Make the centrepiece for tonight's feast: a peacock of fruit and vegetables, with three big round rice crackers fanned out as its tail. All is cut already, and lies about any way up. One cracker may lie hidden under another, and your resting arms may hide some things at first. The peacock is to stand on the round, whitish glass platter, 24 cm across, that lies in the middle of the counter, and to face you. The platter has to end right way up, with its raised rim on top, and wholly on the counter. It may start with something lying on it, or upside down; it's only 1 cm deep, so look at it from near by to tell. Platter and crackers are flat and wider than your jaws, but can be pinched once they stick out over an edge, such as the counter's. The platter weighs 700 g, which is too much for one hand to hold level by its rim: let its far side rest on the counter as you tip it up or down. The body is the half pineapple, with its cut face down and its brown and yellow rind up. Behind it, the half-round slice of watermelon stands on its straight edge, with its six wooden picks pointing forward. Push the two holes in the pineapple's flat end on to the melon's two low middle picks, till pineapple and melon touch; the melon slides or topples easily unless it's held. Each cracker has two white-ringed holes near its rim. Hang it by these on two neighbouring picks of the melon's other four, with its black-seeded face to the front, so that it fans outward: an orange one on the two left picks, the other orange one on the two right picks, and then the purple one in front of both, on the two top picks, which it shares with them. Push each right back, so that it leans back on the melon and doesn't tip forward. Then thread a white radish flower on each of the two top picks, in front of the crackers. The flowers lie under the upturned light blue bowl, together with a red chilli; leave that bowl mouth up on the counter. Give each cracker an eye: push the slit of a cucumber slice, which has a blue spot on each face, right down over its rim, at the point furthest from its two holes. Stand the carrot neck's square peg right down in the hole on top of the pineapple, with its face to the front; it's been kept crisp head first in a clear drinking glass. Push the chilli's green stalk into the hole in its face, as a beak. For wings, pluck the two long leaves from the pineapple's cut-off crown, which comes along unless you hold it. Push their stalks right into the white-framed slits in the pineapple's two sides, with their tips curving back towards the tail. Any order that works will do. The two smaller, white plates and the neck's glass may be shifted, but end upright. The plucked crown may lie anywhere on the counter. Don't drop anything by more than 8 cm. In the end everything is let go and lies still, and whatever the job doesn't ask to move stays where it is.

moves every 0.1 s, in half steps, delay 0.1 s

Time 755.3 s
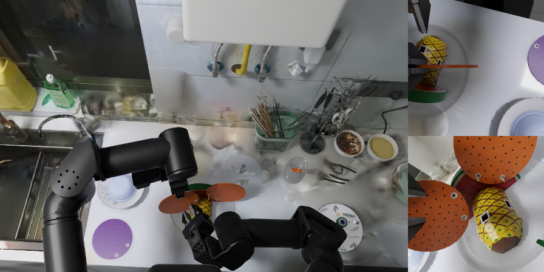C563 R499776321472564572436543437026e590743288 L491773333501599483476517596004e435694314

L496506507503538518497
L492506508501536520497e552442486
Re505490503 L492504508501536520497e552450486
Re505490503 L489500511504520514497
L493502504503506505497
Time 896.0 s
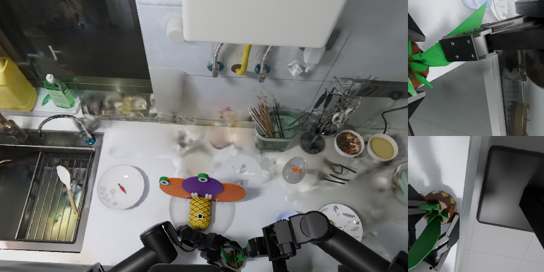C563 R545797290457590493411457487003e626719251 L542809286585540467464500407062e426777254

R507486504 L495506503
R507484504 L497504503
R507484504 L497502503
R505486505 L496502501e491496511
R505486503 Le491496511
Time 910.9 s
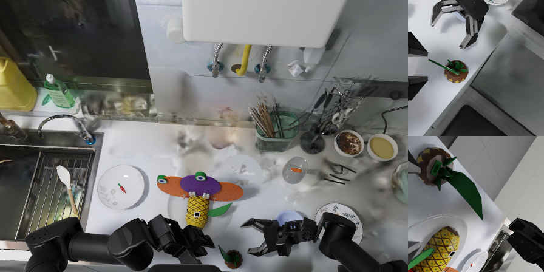C563 R544800302411545494473457586081e623729251 L515777292556583498430546445025e404753284

R510506462465508499500 L526518489522526513500
R509506464466508499500 L522522490522524513500
R506506469471508500500 L518522491520522511500
R505502474477506500500 L514520492515518508500
R504502484487502499500 L510512497507508504500
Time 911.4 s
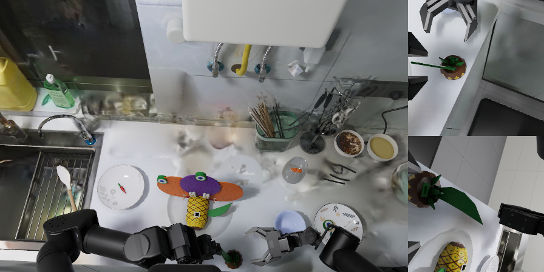C563 R546801295410543489480484597081e625726248 L521781289548588502416546471025e412752291

R503502489490502501500 L506510498507506504500
R503502487488504501500 L508510498508508506500
R504504484487504499500 L507510496508510506500
R505504486489502499500 L508510498507510504500
R503502487489502499500 L508510498507508504500
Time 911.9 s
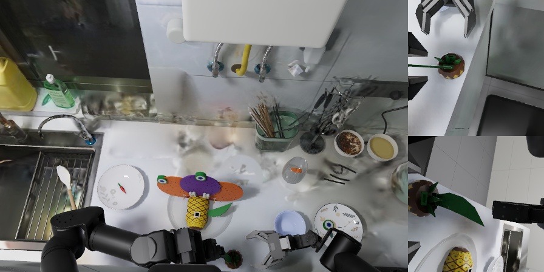C563 R547802292410541487483493598081e625725246 L523784288544590505413544480025e415751293

R503502487487502499500 L508510500507508504500
R503502489490502501500 L506508498505506503500
R500502494 L502504501
R500502494
R501500496
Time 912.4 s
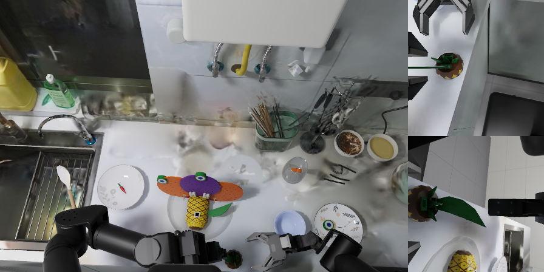C563 R548802290410541486485500599081e626725246 L524785287543590506411543486025e418751295

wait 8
R478514494 L510522499
R460526488502498499500 L518540497
R463520487 L512536492
R471516493 L512530497
R472516495 L513528501
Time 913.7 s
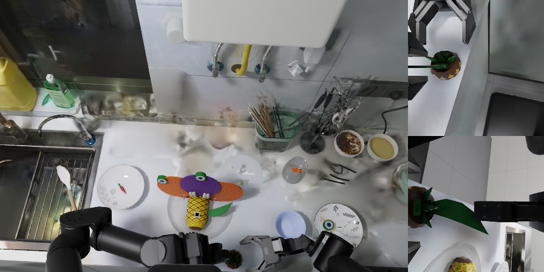C563 R542806288410541486484500599081e625727247 L527791287543590507411543486025e420752294

R471512493 L510528499
R484506496 L506516498
R487506497 L506514498
R487508499 L508514500
R485508498 L506514498
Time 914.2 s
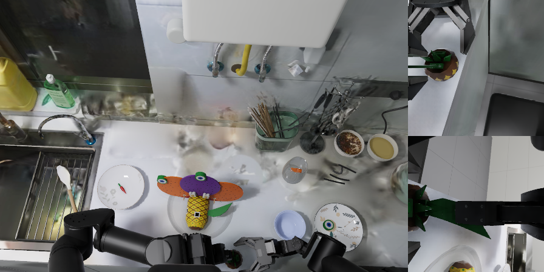C563 R537808287410541486484500599081e624730248 L529796288543590507411543486025e421754293

R487506499 L506512498
R489506499 L506512498
R489506499 L506512498
R489506497 L506512498
R491504498 L504508499
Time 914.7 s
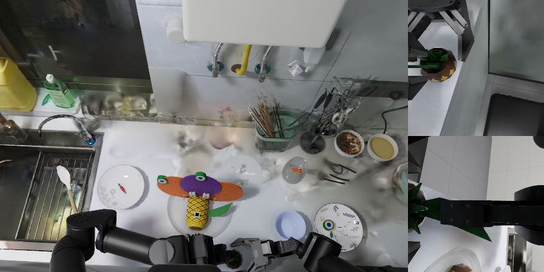C563 R534810287410541486484500599081e623731249 L531799288542590507411543486025e422755293

R496502499500500500460 L501502498500500500475
R498500501500500500460 L499500498500500500475
R498500501500500500460 L499500498500500500487
R498500501500500500460
R498500501500500500460
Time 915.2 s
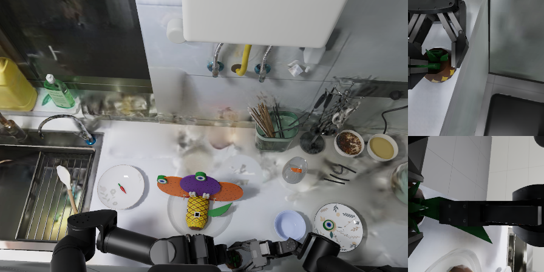C563 R534810287410541486484500599062e623732249 L531800288542590507411543486003e423755293

R498500501500500500460
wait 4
L493486498
L489476497
R503500503 L489472499
R503500503 L494482500
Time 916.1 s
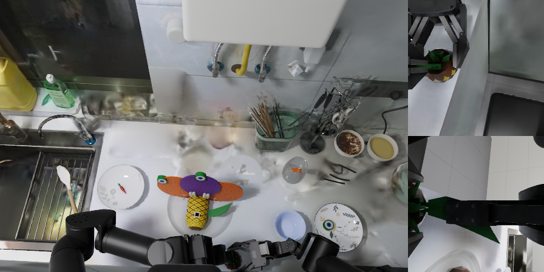C563 R533810286410541485484500599062e622732249 L529797287542590507411543486003e422754293

R503500503 L496486499
R503500503 L496486499
L494484502
L495486503
L495486503
